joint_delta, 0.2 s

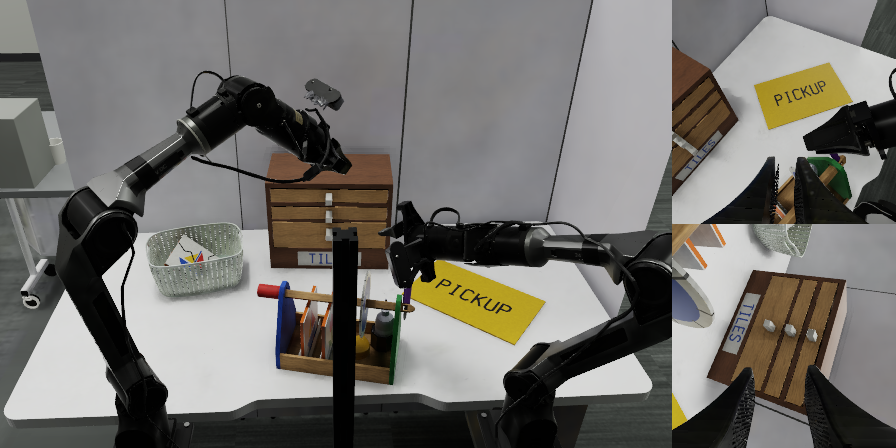R joints 44 58 -30 -65 7 -28, 244 -102 258, 71 55 -44, 30 32 90, 30. L joints -55 82 -99 -1 63 11, 236 -14 419, 40 -62 -67, -86 -51 -4, 9. Camera -657 28 870, 84 -3 -54, -4 -100 0

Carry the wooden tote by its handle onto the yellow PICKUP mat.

R604553442439619678501 L500500501500500500499
